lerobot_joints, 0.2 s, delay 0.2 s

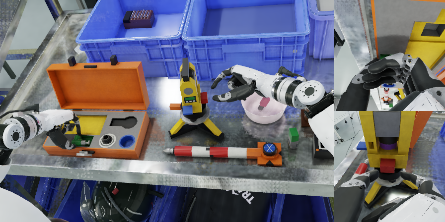R joints -69 -36 73 -56 -51 0 30, 604 -115 116, -12 92 -37, 99 13 0, 31, tips 14 99 191, 12 159 201, -3 112 149, -21 118 147, -39 122 154. L joints -47 42 -33 -96 -35 25 -68, 531 259 45, -3 -52 -85, 100 -4 -1, 35, tips 74 106 181, 67 166 186, 66 116 142, 83 113 134, 100 129 128. Camera 3 -176 721, 66 21 -72, 10 -98 -19
{"right_j1.pos": -68.9, "right_j2.pos": -36.3, "right_j3.pos": 72.9, "right_j4.pos": -56.3, "right_j5.pos": -51.1, "right_j6.pos": 0.4, "right_j7.pos": 30.1, "right_grip.pos": 31, "right_thumb_x.pos": 13.9, "right_thumb_y.pos": 99.1, "right_thumb_z.pos": 190.9, "right_index_x.pos": 12.2, "right_index_y.pos": 159.0, "right_index_z.pos": 200.7, "right_middle_x.pos": -3.2, "right_middle_y.pos": 112.5, "right_middle_z.pos": 148.6, "right_ring_x.pos": -20.8, "right_ring_y.pos": 117.6, "right_ring_z.pos": 146.8, "right_little_x.pos": -39.5, "right_little_y.pos": 122.3, "right_little_z.pos": 153.6, "left_j1.pos": -47.2, "left_j2.pos": 42.1, "left_j3.pos": -33.4, "left_j4.pos": -96.3, "left_j5.pos": -34.9, "left_j6.pos": 25.1, "left_j7.pos": -68.4, "left_grip.pos": 37, "left_thumb_x.pos": 74.1, "left_thumb_y.pos": 106.4, "left_thumb_z.pos": 181.0, "left_index_x.pos": 66.7, "left_index_y.pos": 166.4, "left_index_z.pos": 186.5, "left_middle_x.pos": 65.7, "left_middle_y.pos": 116.3, "left_middle_z.pos": 142.4, "left_ring_x.pos": 82.9, "left_ring_y.pos": 113.2, "left_ring_z.pos": 133.9, "left_little_x.pos": 99.6, "left_little_y.pos": 129.2, "left_little_z.pos": 127.5}

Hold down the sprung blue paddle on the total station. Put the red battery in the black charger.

{"right_j1.pos": -68.9, "right_j2.pos": -36.3, "right_j3.pos": 72.9, "right_j4.pos": -56.3, "right_j5.pos": -51.1, "right_j6.pos": 0.4, "right_j7.pos": 30.1, "right_grip.pos": 37, "right_thumb_x.pos": 13.8, "right_thumb_y.pos": 99.8, "right_thumb_z.pos": 190.8, "right_index_x.pos": 12.2, "right_index_y.pos": 158.2, "right_index_z.pos": 200.5, "right_middle_x.pos": -3.2, "right_middle_y.pos": 112.5, "right_middle_z.pos": 148.6, "right_ring_x.pos": -20.8, "right_ring_y.pos": 117.6, "right_ring_z.pos": 146.8, "right_little_x.pos": -39.5, "right_little_y.pos": 122.3, "right_little_z.pos": 153.6, "left_j1.pos": -50.1, "left_j2.pos": 41.6, "left_j3.pos": -32.9, "left_j4.pos": -99.3, "left_j5.pos": -34.8, "left_j6.pos": 26.7, "left_j7.pos": -70.8, "left_grip.pos": 43, "left_thumb_x.pos": 74.1, "left_thumb_y.pos": 106.4, "left_thumb_z.pos": 181.0, "left_index_x.pos": 66.6, "left_index_y.pos": 166.8, "left_index_z.pos": 186.6, "left_middle_x.pos": 65.7, "left_middle_y.pos": 116.3, "left_middle_z.pos": 142.4, "left_ring_x.pos": 82.9, "left_ring_y.pos": 113.2, "left_ring_z.pos": 133.9, "left_little_x.pos": 99.6, "left_little_y.pos": 129.2, "left_little_z.pos": 127.5}
